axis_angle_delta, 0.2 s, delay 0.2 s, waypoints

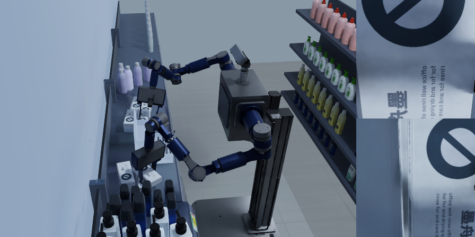R 491 -155 70, 20 24 -95, 98 -11 18, 86. L 511 295 50, 9 -14 -99, -84 -54 0, 66. Camera 490 1562 1227, -8 -82 -56, -99 10 0

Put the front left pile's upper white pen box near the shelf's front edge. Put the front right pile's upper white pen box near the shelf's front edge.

right rotation: -0.42 -0.09 0.90 0.3
left position: -0.3 0.0 2.5; rotation: -0.61 -0.36 -0.71 0.6; gripper: 5.1
